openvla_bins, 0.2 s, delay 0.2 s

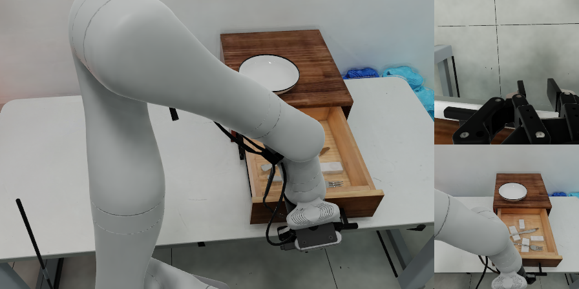R 215 226 867, 26 64 73, -96 23 14, 31. Camera 863, 0 -67 -74

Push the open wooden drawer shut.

127 118 137 128 128 128 86
